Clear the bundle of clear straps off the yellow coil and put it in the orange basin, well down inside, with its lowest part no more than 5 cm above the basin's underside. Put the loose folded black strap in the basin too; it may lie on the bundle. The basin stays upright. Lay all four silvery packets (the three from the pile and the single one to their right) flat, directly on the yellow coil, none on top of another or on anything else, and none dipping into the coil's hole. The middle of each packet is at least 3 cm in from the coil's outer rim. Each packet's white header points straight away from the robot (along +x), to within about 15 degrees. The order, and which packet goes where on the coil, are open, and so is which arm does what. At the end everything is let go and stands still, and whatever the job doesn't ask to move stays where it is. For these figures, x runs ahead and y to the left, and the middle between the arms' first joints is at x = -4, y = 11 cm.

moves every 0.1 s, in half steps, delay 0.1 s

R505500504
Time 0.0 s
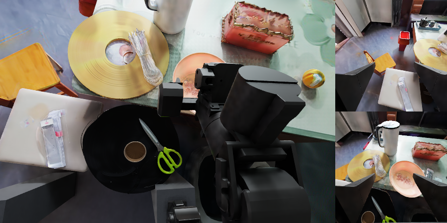C576 R529582284500563578600500501087 L374582279496564577600503503087

R515502515499502498500
R530504531496502497500
R548506547493504495500
R569512558492506493500
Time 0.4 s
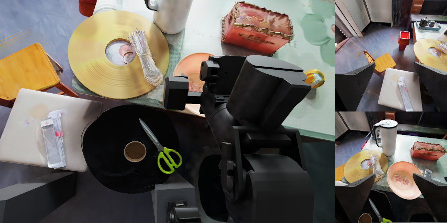C576 R537583291503566575600497498087 L374582279496564577600503503087

R588520567492506493500
R609530573490506494500
R629540572490506494500
R648550566488508495500
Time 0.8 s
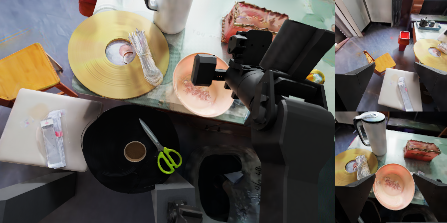C576 R556589303509570571600493495087 L374582279496564577600503503087

R665562555489508497500
R678574541491508496500
R684586522492508498500
R685594504490508498500
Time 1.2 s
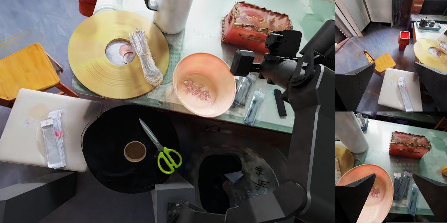C576 R596607312515576564599491489087 L374582279496564577600503503087

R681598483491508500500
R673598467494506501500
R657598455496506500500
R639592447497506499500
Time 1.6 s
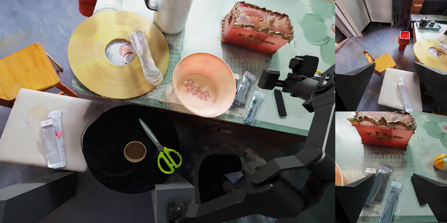C576 R626625306516578560598491485087 L374582279496564577600503503087

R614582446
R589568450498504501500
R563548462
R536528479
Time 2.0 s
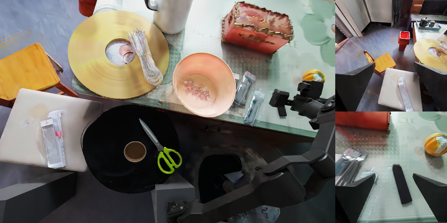C576 R645640295518579558598492482087 L374582279496564577600503503087

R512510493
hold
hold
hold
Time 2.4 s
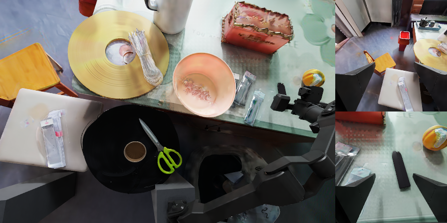C576 R646642295517579558598492482087 L374582279496564577600503503087

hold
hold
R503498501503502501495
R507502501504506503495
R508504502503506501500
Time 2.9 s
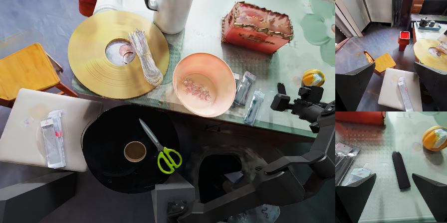C576 R647642295518578559598492480081 L374582279496564577600503503087

R509504504503506501500
R508504502
R507502501503504501500
R506502503504504503500
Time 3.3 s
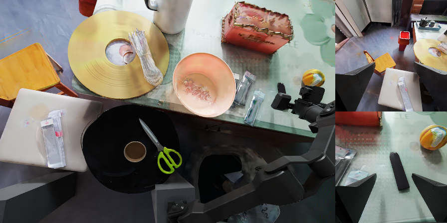C576 R648642295519578560597493478082 L374582279496564577600503503087

R507504505504504503500
R509502504504504503500
R505504502
R505504502503504501492
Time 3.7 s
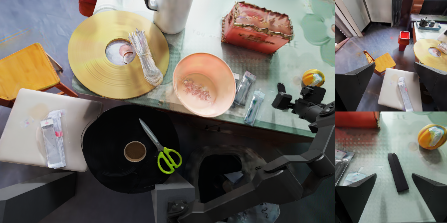C576 R650643296520577561597495475078 L374582279496564577600503503087

R508504502503506501492
R509504504503506501500
R511502503503506501500
R507504501
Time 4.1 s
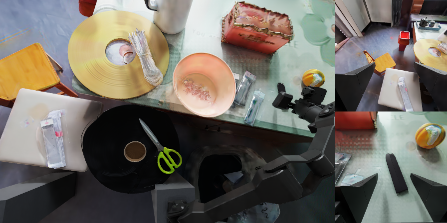C576 R651643296522576561596496471073 L374582279496564577600503503087

R507502501503504501500
R508504502504504500500
R507506505505504502500
R508506502504506503500
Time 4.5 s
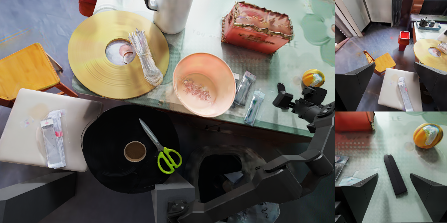C576 R652644297523575563595497469073 L374582279496564577600503503087

R505504502
R504504503503502501495
R505506502502502499495
R504510503
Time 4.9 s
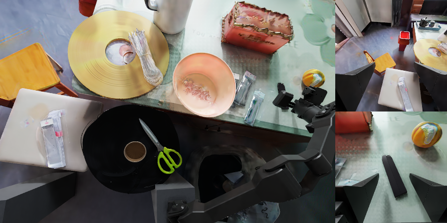C576 R653645297524574563594498467068 L374582279496564577600503503087

R503510501501502502500
R501506502
R503506501
R503508501
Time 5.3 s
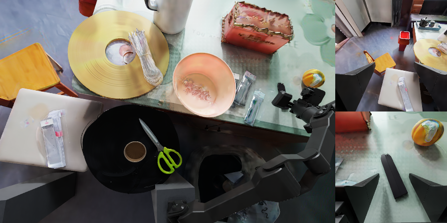C576 R654646297524574563594498466069 L374582279496564577600503503087

R501510502
R498510501
R498508501
R500508500
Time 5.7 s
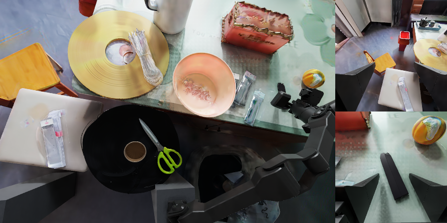C576 R654648297524574563594499466069 L374582279496564577600503503087

R502508499
R500512500
R500510500
R500510500
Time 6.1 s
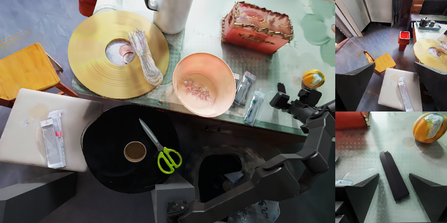C576 R654650297524574563594499466069 L374582279496564577600503503087

R501510502
R500512500
R500500500
hold
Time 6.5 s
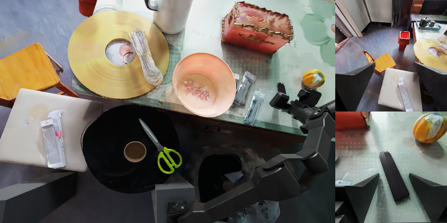C576 R654650297524573564594499466069 L374582279496564577600503503087

hold
hold
hold
R500502500500500500460
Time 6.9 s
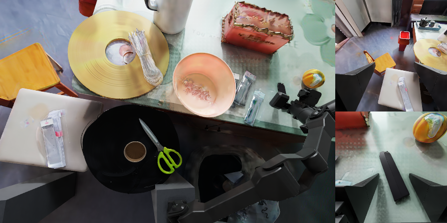C576 R654650297524573563594498466069 L374582279496564577600503503087

R502502499500500500460
R498500501500500500463
R500500500500500500500
R500500500500500500504
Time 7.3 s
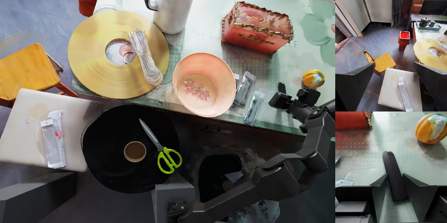C576 R653650298523573564595499468030 L374582279496564577600503503087

R498506501
R497508499
R497508499
R497508499
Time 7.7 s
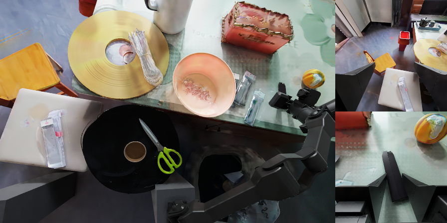C576 R653650298523573564594498467034 L374582279496564577600503503087

R496504497498500501510
R493498499498500501510
R489500501498498501510
R486502503
R488502502
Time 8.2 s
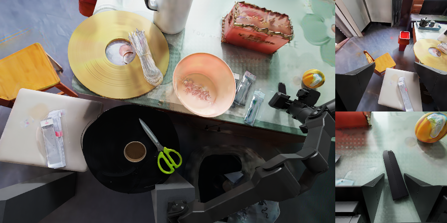C576 R652650298523574563594499467046 L374582279496564577600503503087

R492502502
R492502502499498498500
R489504501
R488504502
